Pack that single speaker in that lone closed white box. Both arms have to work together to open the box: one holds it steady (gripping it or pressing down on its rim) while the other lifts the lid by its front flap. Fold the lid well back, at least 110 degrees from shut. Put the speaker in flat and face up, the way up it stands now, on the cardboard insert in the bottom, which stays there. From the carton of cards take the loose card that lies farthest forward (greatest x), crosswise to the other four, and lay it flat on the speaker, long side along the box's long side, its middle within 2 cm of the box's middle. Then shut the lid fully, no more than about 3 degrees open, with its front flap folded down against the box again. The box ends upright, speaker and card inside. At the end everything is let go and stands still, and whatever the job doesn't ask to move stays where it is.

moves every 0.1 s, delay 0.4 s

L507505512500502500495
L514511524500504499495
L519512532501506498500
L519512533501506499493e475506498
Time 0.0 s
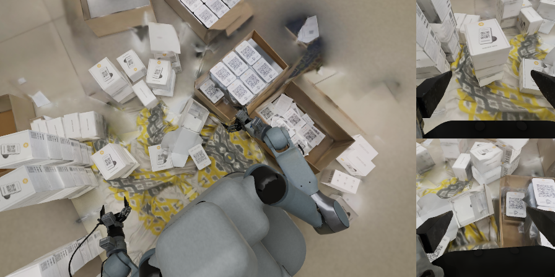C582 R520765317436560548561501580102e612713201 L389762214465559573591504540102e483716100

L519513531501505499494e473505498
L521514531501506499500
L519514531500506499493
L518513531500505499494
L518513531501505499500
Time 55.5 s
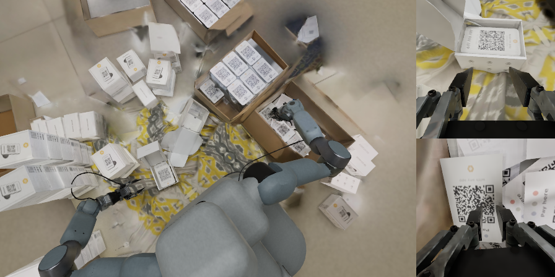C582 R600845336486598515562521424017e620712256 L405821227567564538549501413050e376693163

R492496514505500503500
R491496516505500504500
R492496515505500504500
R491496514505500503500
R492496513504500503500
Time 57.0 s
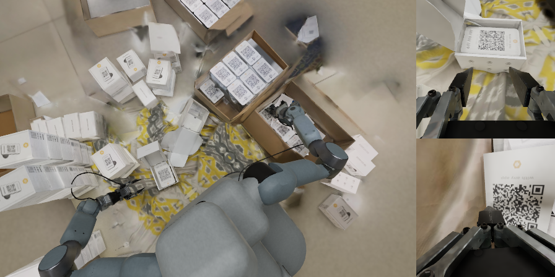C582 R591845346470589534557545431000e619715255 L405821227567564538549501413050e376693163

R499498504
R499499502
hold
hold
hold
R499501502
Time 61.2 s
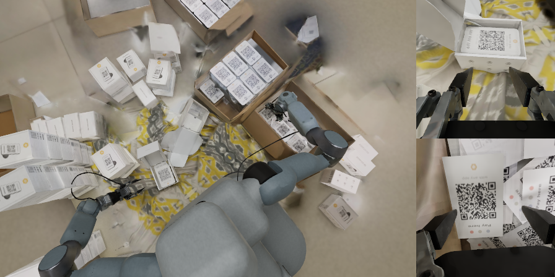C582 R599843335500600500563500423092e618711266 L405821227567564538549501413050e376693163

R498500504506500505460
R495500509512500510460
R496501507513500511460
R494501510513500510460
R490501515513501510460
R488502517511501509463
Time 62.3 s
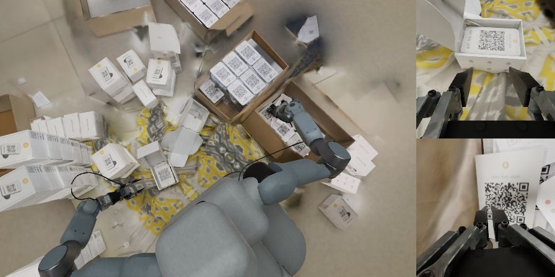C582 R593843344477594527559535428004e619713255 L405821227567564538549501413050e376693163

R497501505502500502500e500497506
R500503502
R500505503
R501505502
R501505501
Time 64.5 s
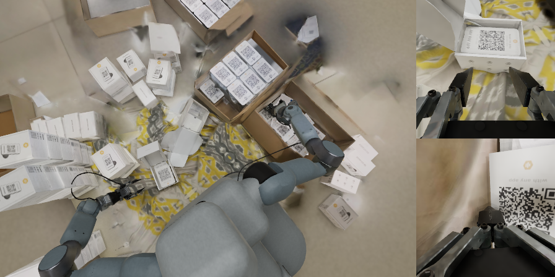C582 R589848349470589535556546431000e617717257 L405821227567564538549501413050e376693163

R504500495
R504499495
R505499493
R505500493
R503500495
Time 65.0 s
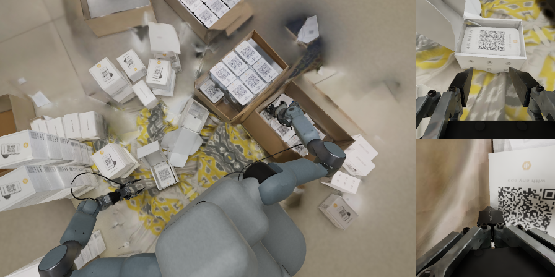C582 R591848347470588536556547431000e618716256 L405821227567564538549501413050e376693163

R502500497
R501501497
R501501498
R501501498
R501501498
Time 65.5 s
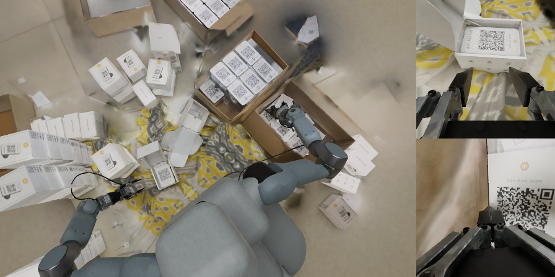C582 R592847345470588536556547431000e619714255 L405821227567564538549501413050e376693163

R501501498
R501501498
hold
R501495498500500500514
R501490497499500499506
R503487491494500495519
R505485487490500492515
R503489489488500491536
R503495492488500491527
R502499496490499491540
R501500498491499493527
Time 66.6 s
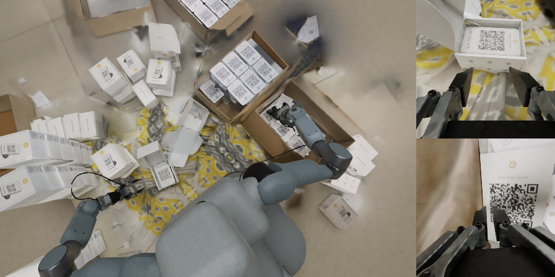C582 R594844341475592530558539428014e621711255 L405821227567564538549501413050e376693163

R500500498492500495517
R502500499493501494528e494509507
R503501498493501494524e493513505
R501501499494501495516
R501501500496500496500
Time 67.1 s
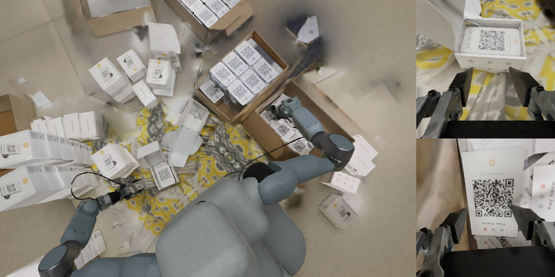C582 R597843336491599509562513423068e620707263 L405821227567564538549501413050e376693163

hold
R500499503e498505498
R501499502e498505497
R498500502
hold
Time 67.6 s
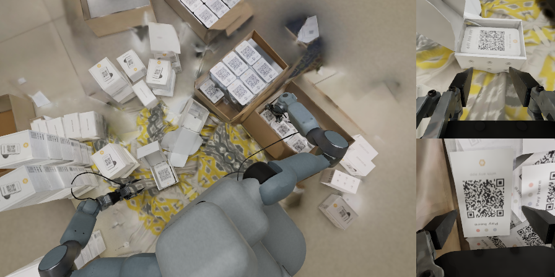C582 R599843334499600500562500422091e618711265 L405821227567564538549501413050e376693163

hold
hold
hold
hold
hold
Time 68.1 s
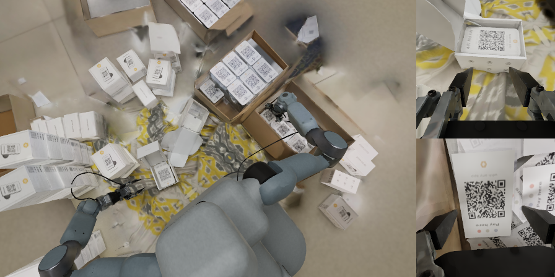C582 R599843335500600500562500422091e617712265 L405821227567564538549501413050e376693163

hold
R500505501
R499509502
R499510500
R499508500
R499505500e495511496
R499505500e495511495
R499506501
R500506502
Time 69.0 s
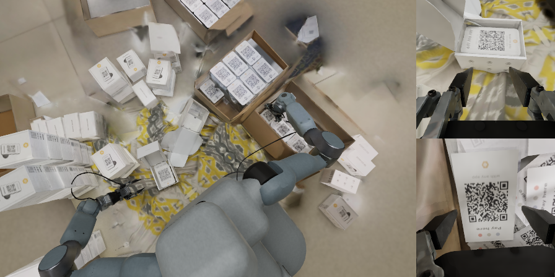C582 R599846335500600500562500422091e616714265 L405821227567564538549501413050e376693163

R499506500
R499504499
R500502499
hold
hold
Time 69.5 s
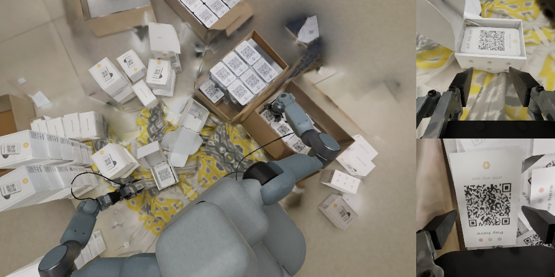C582 R599849336500600500562500422091e614718264 L405821227567564538549501413050e376693163

hold
R500501499500500500485
R500501499500500500485
R499501499500500500488
R499501498500500500493
R499501498500500500493
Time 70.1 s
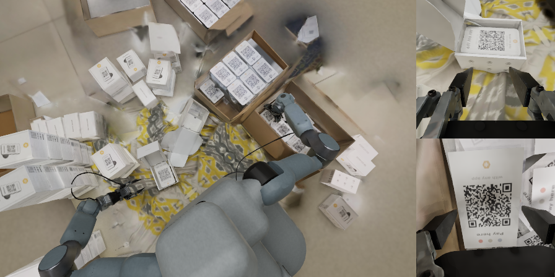C582 R599849336500600500562500422090e614718264 L405821227567564538549501413050e376693163

R499501498500500500493
R500488497
R500475497
R502459500
R501450501
R501447500501500498490
R501447499e514479480
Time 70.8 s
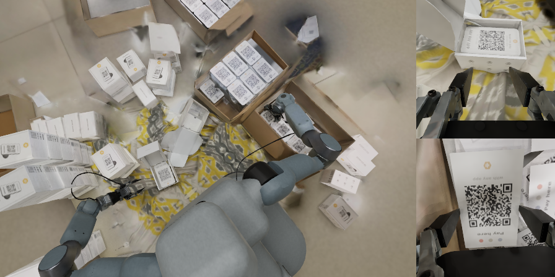C582 R598846335500600500562500422084e615716263 L405821227567564538549501413050e376693163

R499446499502499499490e511485476
R500446500
R500445499502499499504
R500446499502499498500
R498467500501500499490
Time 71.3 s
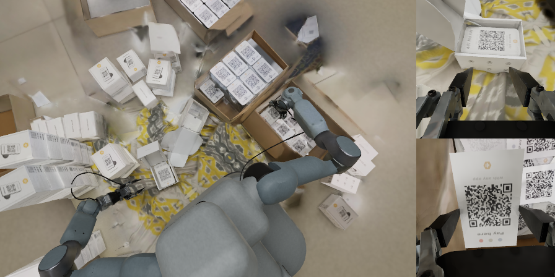C582 R600822334502600500562499421084e623703258 L405821227567564538549501413050e376693163

R497489501
hold
hold
hold
R486495494501496500490
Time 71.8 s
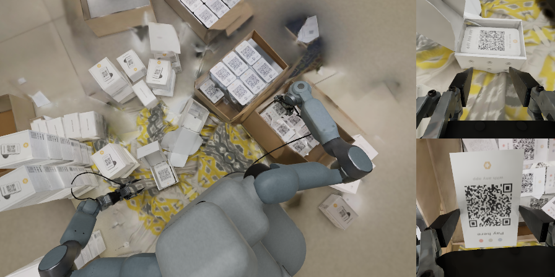C582 R600800334504600503562500422084e627697250 L405821227567564538549501413050e376693163

R473490490501492499504
R466488488501490499500
R477492493501493499490e503488503
R477494491501493499490e503484505
R472493487501491499490
R466492485501490499490
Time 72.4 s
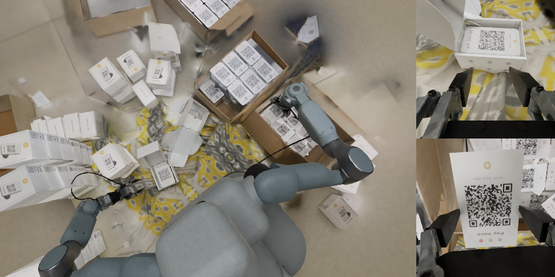C582 R593798331504600504567500426084e627696249 L405821227567564538549501413050e376693163

R478495490501493500504
R478498488500494500500e502486509
R474500483499494500490e501483514
R467500480499492500490
R478501486499494500490
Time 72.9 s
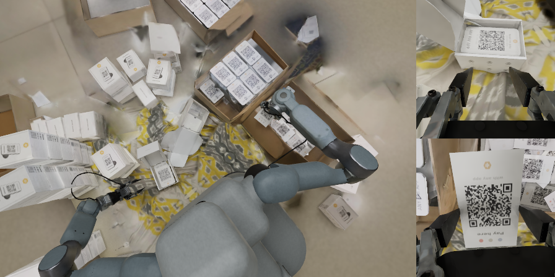C582 R580795326505600506577500436084e628692251 L405821227567564538549501413050e376693163

R478501486499494500504
R474502483500494500500
R468503478499492501490e497487522
R477502486499495501490e497488518
R480502484499495500490
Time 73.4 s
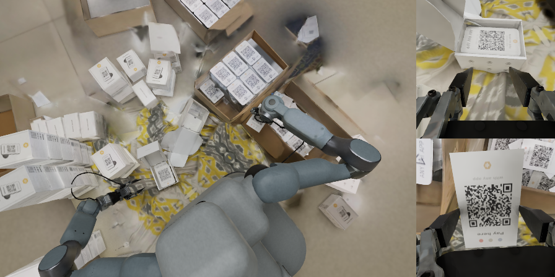C582 R569794318505600506583499444084e628687256 L405821227567564538549501413050e376693163

R474503481499494500504
R467502478499492501500
R478501487500494501490
R479501487500495500490e490489528
R473502484500494500490e483484542
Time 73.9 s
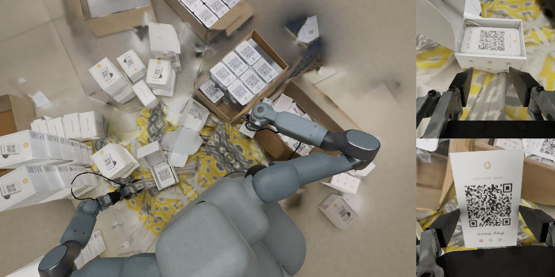C582 R557796310504600505587499451084e626683265 L405821227567564538549501413050e376693163

R468503477499492500490
R481503483499494500504
R481502484499494500500
R474502482499494500490
R470502478499492500490
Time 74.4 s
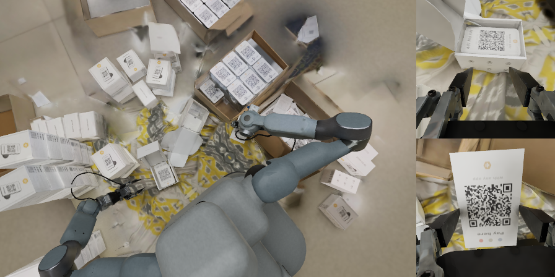C582 R543797302503600505592500461084e619678281 L405821227567564538549501413050e376693163

R483502484499494500490
R483503484499494500490e474502524
R475503481499494500504
R467502477499493500500
R479501485499495500490e478515515
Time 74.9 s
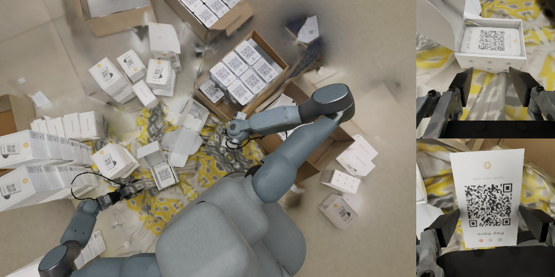C582 R531798293502600505595500470084e603671303 L405821227567564538549501413050e376693163

R479502485499494501490e486521509
R474503481499495501490
R468503479499493501490
R479502486499495500504e481521508
R479502488500495500500e485527504
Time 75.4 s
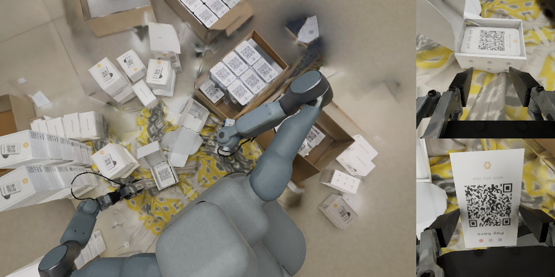C582 R520799285502600504598499480084e587674314 L405821227567564538549501413050e376693163

R473503483499495500490
R467503479499493501490
R479503488500496501490e483523501
R480503487499496500490e488529498
R475503482499495500504
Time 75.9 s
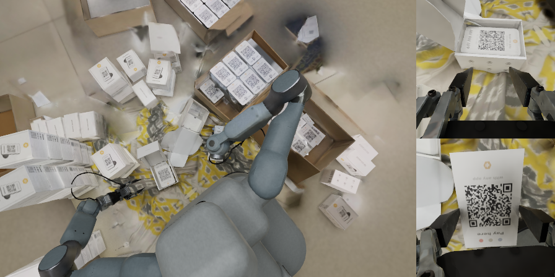C582 R509800276502600503599498489084e574684320 L405821227567564538549501413050e376693163

R466503480499493501500
R479502488500495501490e483523497
R479502489500496500490e485526494
R475504481498495500490
R465503480499493501490
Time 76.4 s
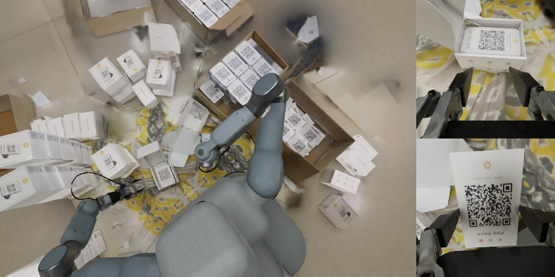C582 R496801267501600501600499500084e560696322 L405821227567564538549501413050e376693163

R479502488500496500504
R478502488500496501500e479516494
R474503484500495500490e473518492
R468503479499493501490
R478502488499495501490
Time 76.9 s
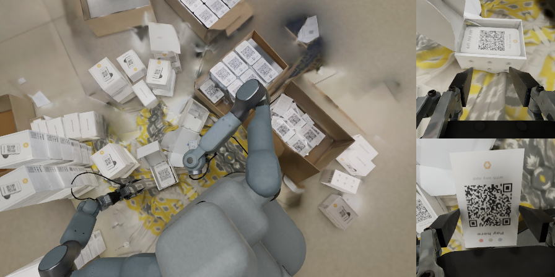C582 R484802258501600501600499510084e545706320 L405821227567564538549501413050e376693163

R479505490500496500504
R474507485500495500500
R468508481499493500490
R480506490499496499490
R479508492500498500490
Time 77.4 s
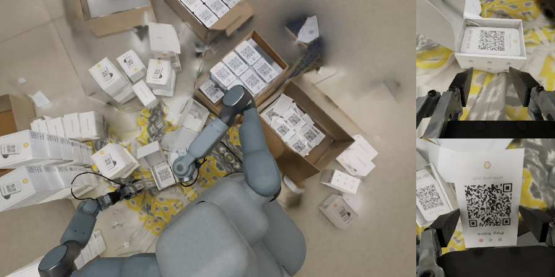C582 R472803251500600500598500519084e532712317 L405821227567564538549501413050e376693163

R474513489500497500504
R468515486500495500500
R479511493500497500490
R479512493500498500490
R475516491500497500490
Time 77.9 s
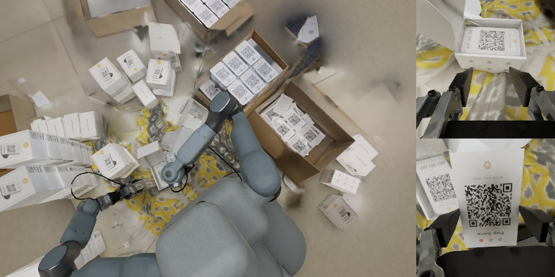C582 R460807244500600499596500527084e519715311 L405821227567564538549501413050e376693163

R469518488500496500490
R481513494500498500504e488511485
R481515495500498500500e490512485
R477518494500497499490
R473518494500497500490
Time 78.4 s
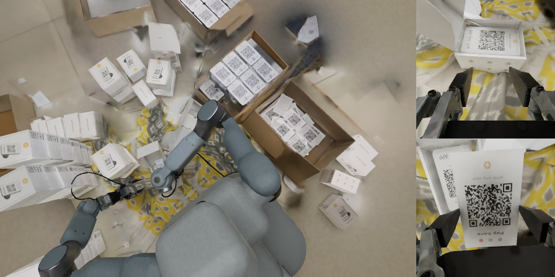C582 R447814238500600499594500534084e508719304 L405821227567564538549501413050e376693163

R480514498500498500490
R489513504500499500504
R492513506e503509494
R495513507500500500490e504510494
R496510505
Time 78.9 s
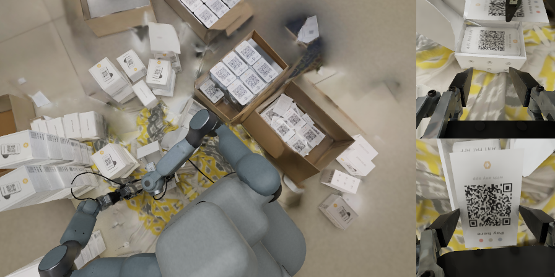C582 R436821235500600499592500539084e500724296 L405821227567564538549501413050e376693163

R495507505
R495506505500501500504
R496505503500500500490
R496505502500500500493
R496505502500500500494
